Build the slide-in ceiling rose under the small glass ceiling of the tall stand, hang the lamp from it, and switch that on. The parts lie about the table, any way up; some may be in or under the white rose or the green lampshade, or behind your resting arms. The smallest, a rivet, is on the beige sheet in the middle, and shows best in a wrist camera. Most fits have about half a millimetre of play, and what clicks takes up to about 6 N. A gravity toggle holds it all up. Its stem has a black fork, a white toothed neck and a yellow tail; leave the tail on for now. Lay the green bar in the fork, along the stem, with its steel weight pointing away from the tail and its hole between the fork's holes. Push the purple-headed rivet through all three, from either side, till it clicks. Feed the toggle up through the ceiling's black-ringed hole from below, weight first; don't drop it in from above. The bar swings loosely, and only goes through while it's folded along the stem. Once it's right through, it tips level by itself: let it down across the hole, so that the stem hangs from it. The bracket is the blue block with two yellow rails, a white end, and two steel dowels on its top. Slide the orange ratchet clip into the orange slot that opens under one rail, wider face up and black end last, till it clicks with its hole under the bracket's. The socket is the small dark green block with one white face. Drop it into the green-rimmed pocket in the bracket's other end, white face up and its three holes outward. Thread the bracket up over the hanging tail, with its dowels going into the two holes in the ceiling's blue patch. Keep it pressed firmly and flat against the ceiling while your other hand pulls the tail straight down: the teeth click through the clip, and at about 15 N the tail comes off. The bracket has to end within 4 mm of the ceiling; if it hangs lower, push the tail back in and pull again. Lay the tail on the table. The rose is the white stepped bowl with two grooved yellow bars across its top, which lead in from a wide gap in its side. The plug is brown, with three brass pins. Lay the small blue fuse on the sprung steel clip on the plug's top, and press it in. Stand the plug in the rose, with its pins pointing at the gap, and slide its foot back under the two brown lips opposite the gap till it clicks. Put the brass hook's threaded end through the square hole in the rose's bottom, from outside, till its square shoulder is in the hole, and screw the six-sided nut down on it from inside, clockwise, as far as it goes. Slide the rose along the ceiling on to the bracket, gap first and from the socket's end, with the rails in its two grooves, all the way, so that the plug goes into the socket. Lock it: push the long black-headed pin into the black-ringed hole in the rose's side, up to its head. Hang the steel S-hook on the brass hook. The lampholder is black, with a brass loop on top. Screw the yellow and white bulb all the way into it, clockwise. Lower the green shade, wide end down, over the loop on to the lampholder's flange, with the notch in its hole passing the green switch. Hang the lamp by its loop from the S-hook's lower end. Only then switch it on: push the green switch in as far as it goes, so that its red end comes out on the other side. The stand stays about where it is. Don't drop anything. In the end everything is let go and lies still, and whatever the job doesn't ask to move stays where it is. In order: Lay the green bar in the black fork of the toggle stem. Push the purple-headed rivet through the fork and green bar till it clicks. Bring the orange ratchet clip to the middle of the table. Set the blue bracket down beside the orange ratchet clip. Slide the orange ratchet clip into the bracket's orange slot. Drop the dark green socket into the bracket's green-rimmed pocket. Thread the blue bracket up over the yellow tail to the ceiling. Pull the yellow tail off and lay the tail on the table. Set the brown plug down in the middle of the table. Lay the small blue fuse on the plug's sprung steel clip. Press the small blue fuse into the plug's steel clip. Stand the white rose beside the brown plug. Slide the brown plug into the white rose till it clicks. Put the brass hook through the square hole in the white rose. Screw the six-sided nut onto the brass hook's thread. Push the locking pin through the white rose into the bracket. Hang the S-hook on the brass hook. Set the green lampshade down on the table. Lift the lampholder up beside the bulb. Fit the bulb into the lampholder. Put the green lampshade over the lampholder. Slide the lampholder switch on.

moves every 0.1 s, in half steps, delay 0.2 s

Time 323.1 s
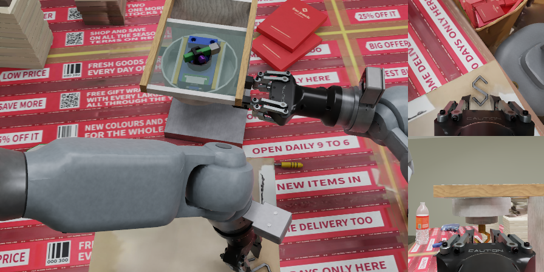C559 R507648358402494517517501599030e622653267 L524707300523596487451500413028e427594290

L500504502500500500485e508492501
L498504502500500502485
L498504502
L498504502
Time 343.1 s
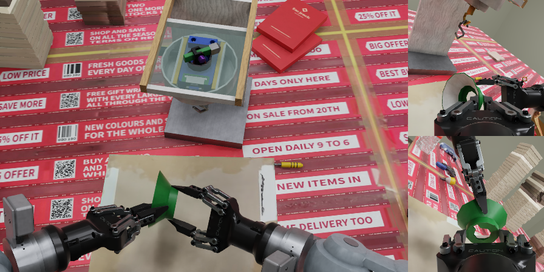C559 R486682322416524548522434572058e630658246 L483673317579538547561452437010e377587228

R504504504 L449484477
R502504504 L467494490
R502502502 L484504501e494524474
L492506503e495518486
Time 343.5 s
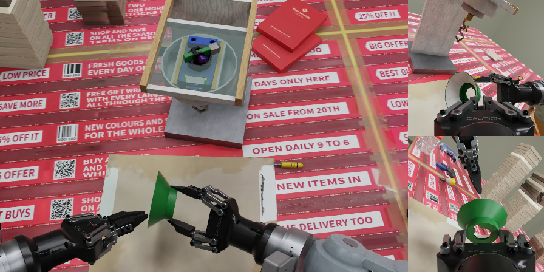C559 R486682322416525548522434572058e630658246 L476668312580538547561452437010e374590215

L492502507
L492504507
L492506507
L492506507
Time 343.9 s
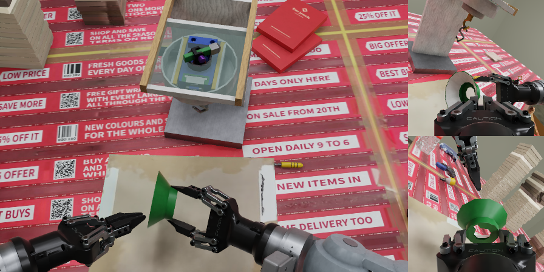C559 R486682322416525548522434572058e630658246 L476668312580538547560452437010e373592213

L492506507
L492508507
L492508507
L492504505
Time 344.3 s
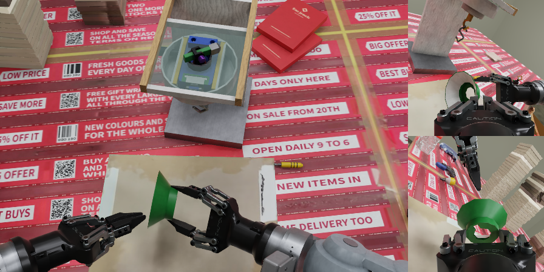C559 R486682323416525548522434572058e630658246 L476669312580538547561452437010e373592213

L492502505
L492504505
L494504506
L494504506
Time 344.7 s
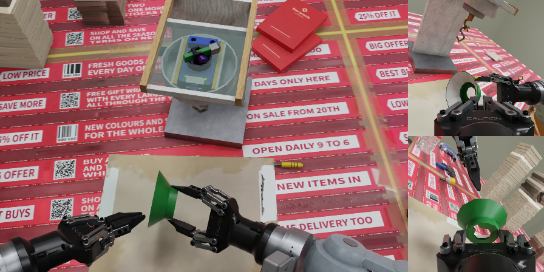C559 R486682323416525548522434572058e630658246 L476669312579538547561452437010e373592213

L494504506
L492504505
L492504505
L492504505
L494506504
L494504506
L494504504
L496502504
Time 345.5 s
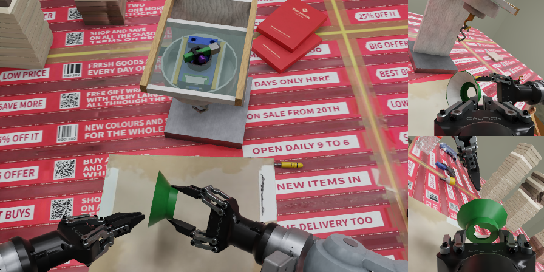C559 R486682323416525548522434571058e630657246 L476669312579538548561452437010e373592213

L496502504
L496502504
R524498502511500483490 L496502504
R546496503522500463490 L496502504
R564488500532496446490 L496502502
R572488497536490436490
R580490499534486432490
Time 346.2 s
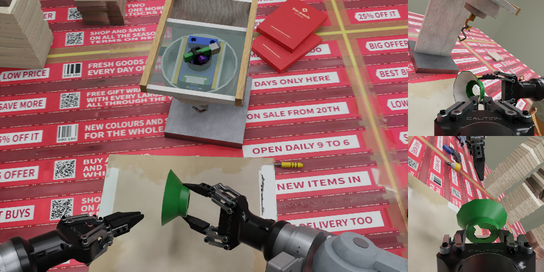C559 R495683324424538553503421562058e634650247 L475669312579538548561452437010e373592213

R580496499533482430490
R580502501529478430490
R580508499525476429490e507468510
R582512503521474429490e501480512
